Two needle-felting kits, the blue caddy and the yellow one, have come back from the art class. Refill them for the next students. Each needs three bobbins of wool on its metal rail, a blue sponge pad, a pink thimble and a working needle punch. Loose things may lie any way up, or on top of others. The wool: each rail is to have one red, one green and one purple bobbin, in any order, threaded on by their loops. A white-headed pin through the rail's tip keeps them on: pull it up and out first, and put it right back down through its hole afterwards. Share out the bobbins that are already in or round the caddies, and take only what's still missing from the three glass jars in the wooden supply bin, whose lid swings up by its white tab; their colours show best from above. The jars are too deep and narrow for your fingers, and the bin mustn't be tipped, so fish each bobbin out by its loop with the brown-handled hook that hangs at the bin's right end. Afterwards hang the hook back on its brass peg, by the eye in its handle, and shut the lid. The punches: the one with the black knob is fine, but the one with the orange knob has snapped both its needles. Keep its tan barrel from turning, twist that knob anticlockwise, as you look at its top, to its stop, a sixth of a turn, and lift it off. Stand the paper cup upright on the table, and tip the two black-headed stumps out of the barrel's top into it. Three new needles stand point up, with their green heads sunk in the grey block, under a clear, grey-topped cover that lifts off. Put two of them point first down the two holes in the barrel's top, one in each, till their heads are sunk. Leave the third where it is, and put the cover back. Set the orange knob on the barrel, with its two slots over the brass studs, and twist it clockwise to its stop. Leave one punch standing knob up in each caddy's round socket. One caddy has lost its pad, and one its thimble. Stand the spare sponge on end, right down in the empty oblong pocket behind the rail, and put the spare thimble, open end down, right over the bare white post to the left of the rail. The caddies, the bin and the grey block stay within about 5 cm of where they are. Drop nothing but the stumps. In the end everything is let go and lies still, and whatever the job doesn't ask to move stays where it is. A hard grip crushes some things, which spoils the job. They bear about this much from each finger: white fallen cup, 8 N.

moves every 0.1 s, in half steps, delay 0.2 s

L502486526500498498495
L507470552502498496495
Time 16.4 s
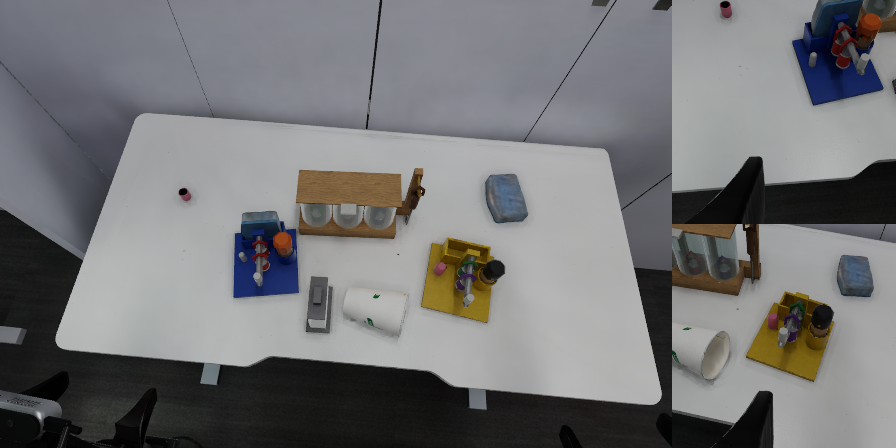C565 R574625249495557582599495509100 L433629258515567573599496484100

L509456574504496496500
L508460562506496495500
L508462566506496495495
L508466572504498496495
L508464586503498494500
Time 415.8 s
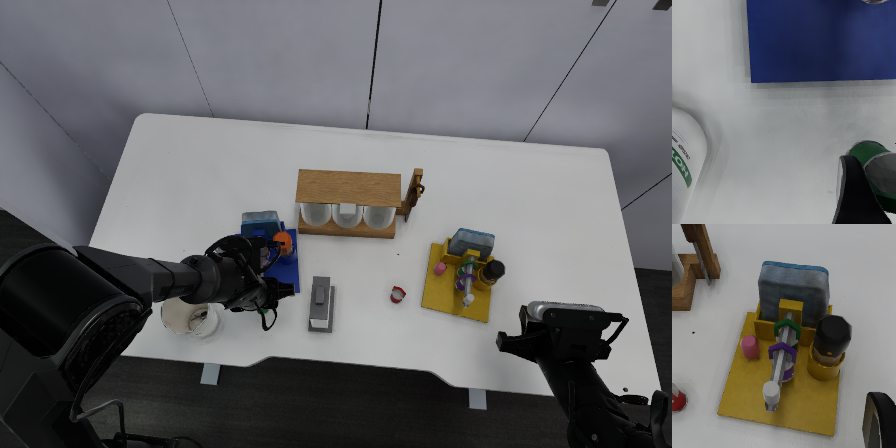C565 R573660288505565576600501492012 L462694302500599515600499509028

L498504504
hold
hold
hold
hold
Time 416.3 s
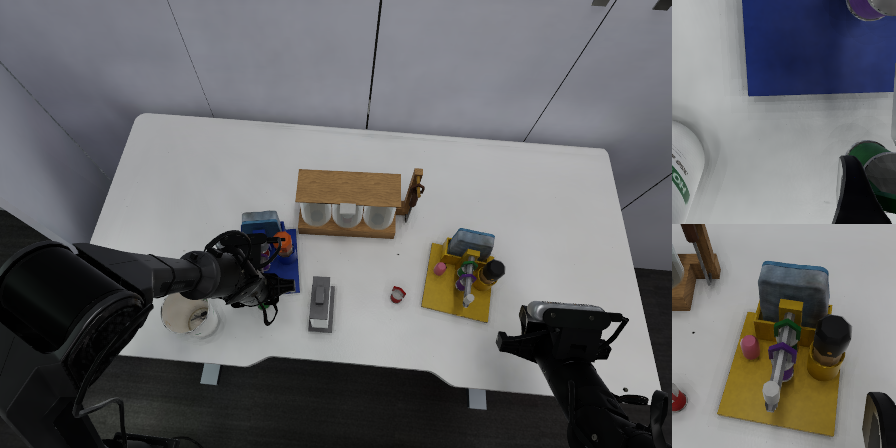C565 R573660288505565576600501492012 L462694303500599515600498509028

hold
hold
hold
hold
L498498502
L496498504
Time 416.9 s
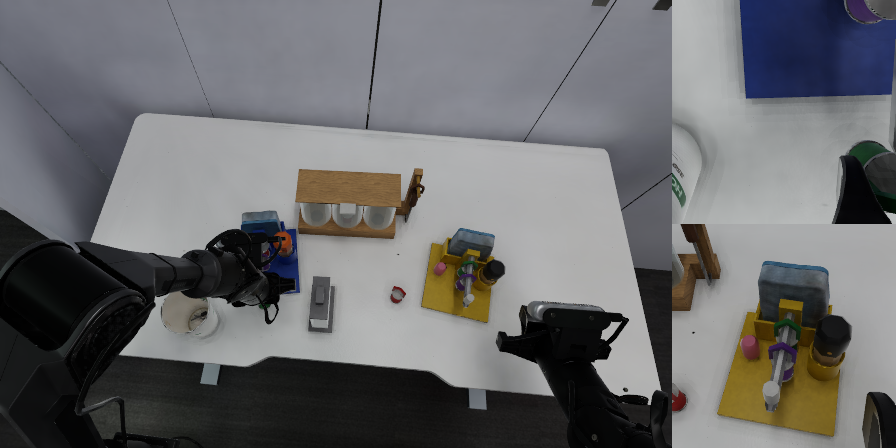C565 R573660288505565576600501492012 L463694304500599515600498509028

L496498502
hold
L498500504
L499500508
L499498510
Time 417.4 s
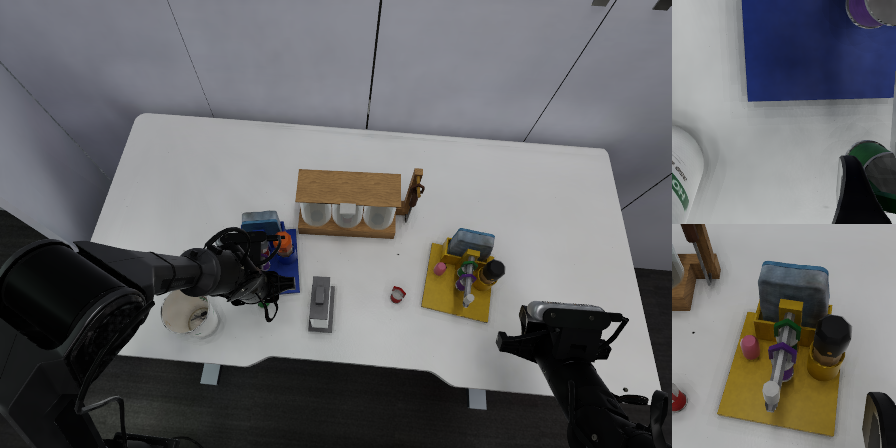C565 R573660288505565576600501492012 L462694304500599515600498509028

L499498510
L497500510
L497500510
L497500510
L499500510
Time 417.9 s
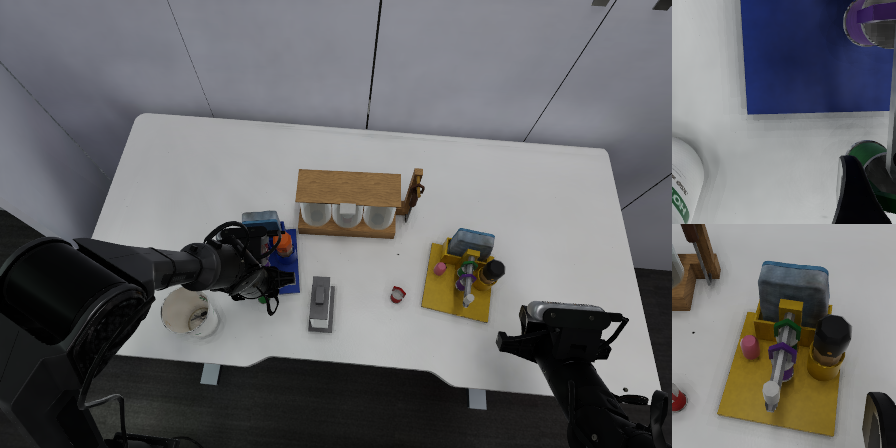C565 R573660288505565576600501492012 L462694307500599515600498509028

L499500512
L497500512
L497500506
L498500502
hold
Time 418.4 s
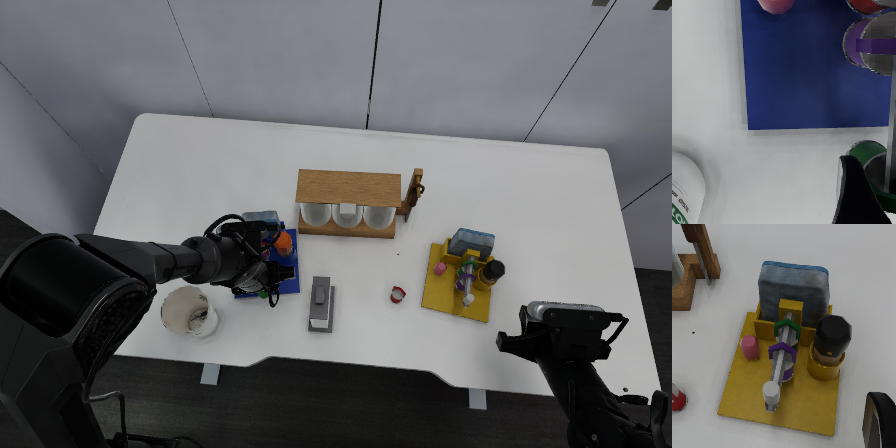C565 R573660288505565576600501492012 L462694309500599515600498509028

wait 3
L499500514
L501502528
R470502505500494500500 L499504530
R441506511500486502500 L498506524
R419508517500484502500 L497506516
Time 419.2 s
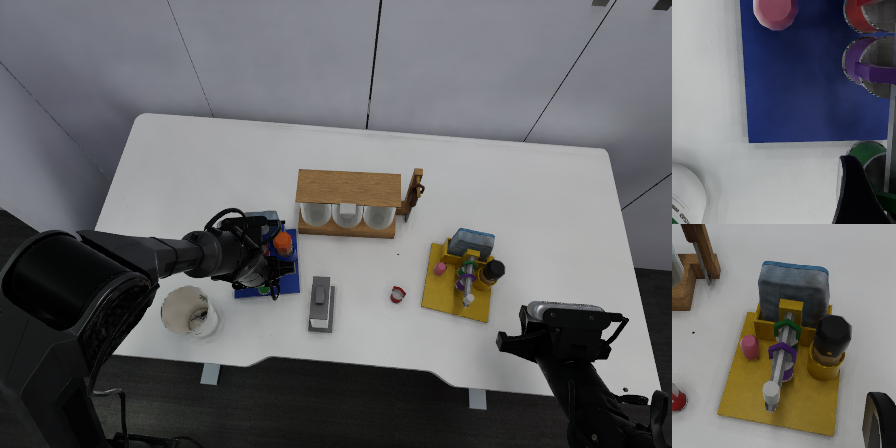C565 R573660288505565576600501492012 L462694312500599515600498509028

R434500520502488502500 L499506510
R432498522504488502500 L501502506
R426502521504488504500
R412502524504484504500
R433500518502488504500
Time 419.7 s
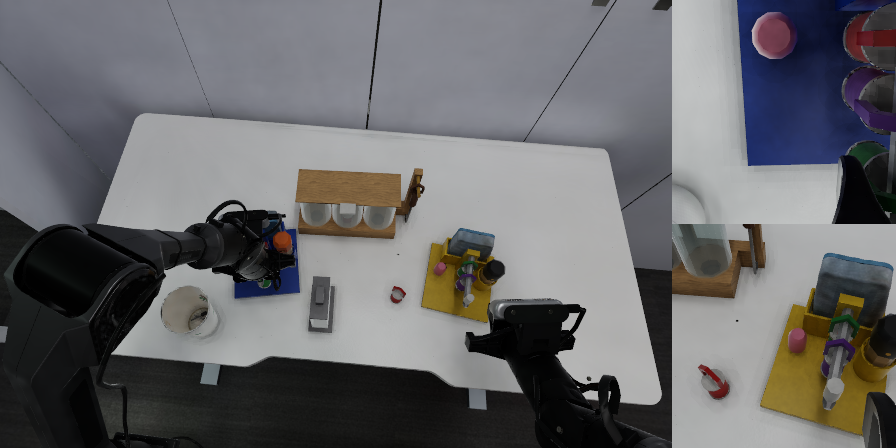C565 R560663290498566575600500503012 L462696315500599515600498509028

R433500518502488504500 L500500500500500500514
R425502519502486502500 L500500500500500500512
R412504522502484504500 L500500500500500500507
R431500518502488504500
R431500518502488504500
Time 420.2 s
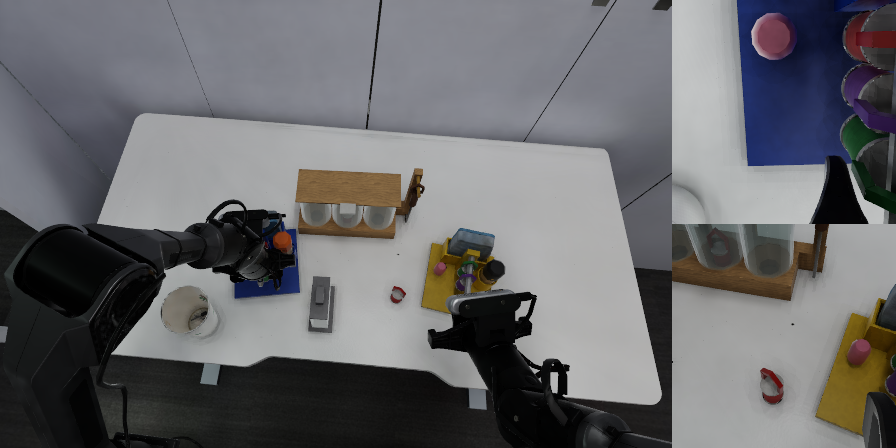C565 R545664294489566575599501514012 L462695315500599515600498509039

R421502519502484502500
R407502520502482502500
R427500515502484502500
R427502511500484502500 L500482498
R421506511500482500500 L500466496
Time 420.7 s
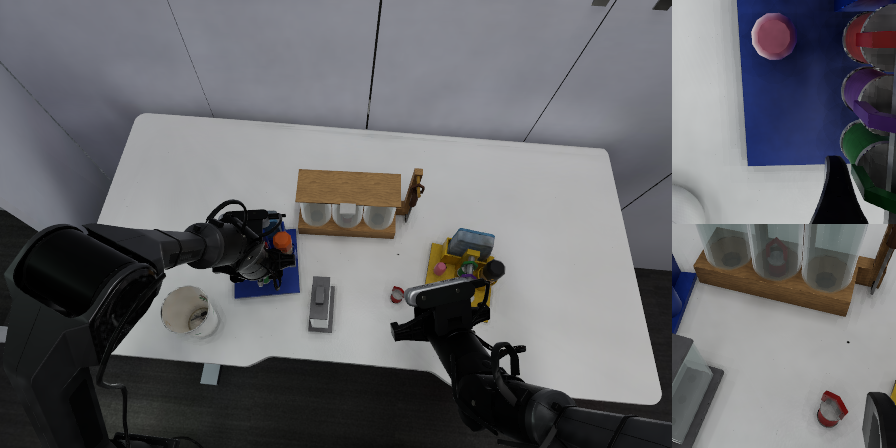C565 R531666298482565574597502522012 L462695315500599515600498509039

R405508513500478500500 L502450496
R424506509500482500500 L502456498
R424506509500482500500 L498454502502502500500
R419506509500480500500 L495448507
R405506513500478500500 L493440511504504500500
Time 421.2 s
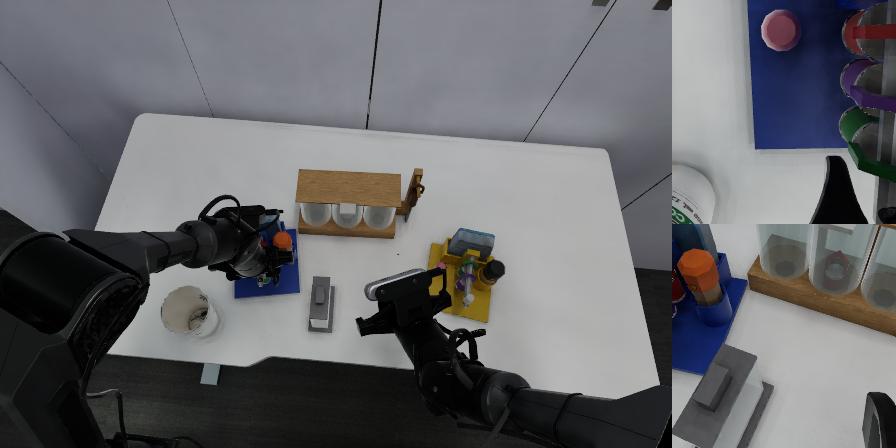C565 R517668301475564572595502532012 L461690314499599514600499510039

R424502507500480500500 L495452511
R424502507500480500500 L481462532508506499500
R418504507500480500500 L468466551512510499500
R405506511500478500500 L458464568514514499500
R424502505500482500500 L469470555512512499500
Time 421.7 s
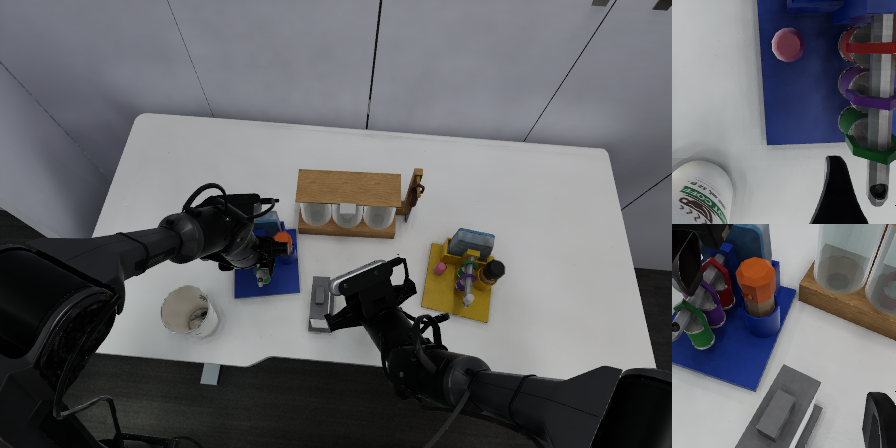C565 R503669304467564569591502541012 L459682317500599515600499507039

R424504505500480500500 L469470557512512499500
R418504507498480500500 L465468561512514499500
R407504510500478500500 L460466572514516501500
R424500505500480500500 L467476555512512501500
R426500503500482500500 L467480553510512501500
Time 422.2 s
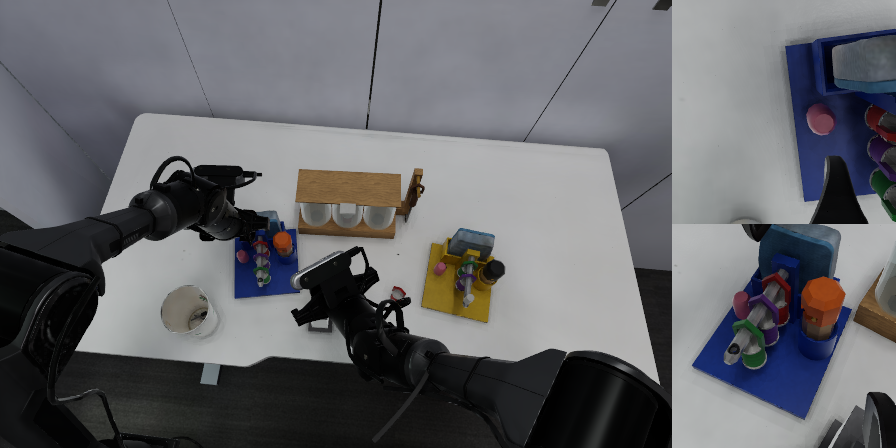C565 R488672307459564565586502551012 L451677330502597523600498498039

R420502505498482500500 L463480558510512499500
R406502508500478502500 L460474568512516499500
R424500503498482502500 L467478553510512501500
R432504502498484500500 L483488530506508501500
R438506502500484500500 L495496511
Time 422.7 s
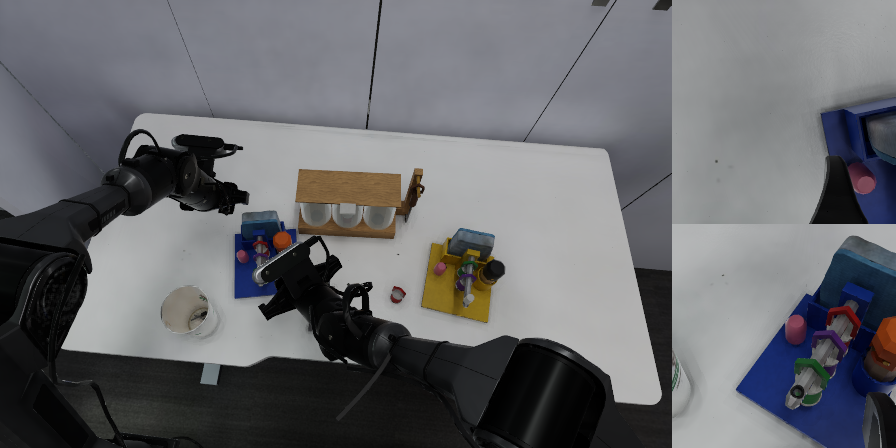C565 R473674310452564560579503561012 L443672342504595530599499490039

R438506502500486502500
R446504499500486502500
R451500496500488500500
R461496495498490500500
R473500494498494502500
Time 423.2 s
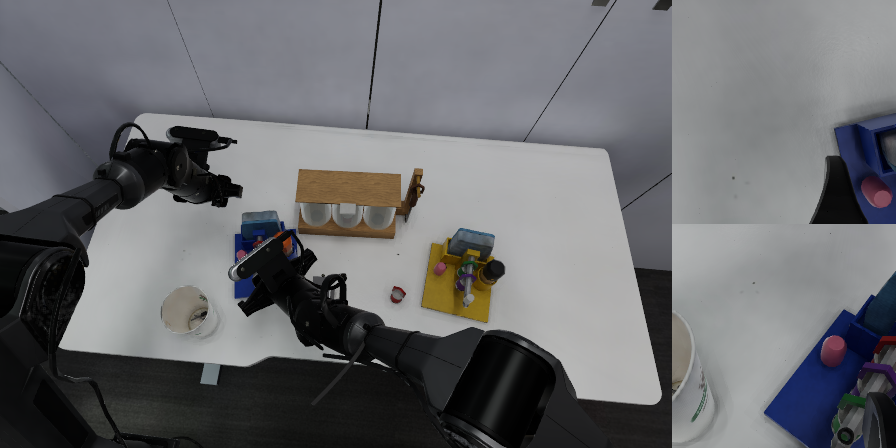C565 R463677312448564556574502567013 L441672344504595531599500488039

R481504492
R485508493
R486506495
R488506497
R488500499
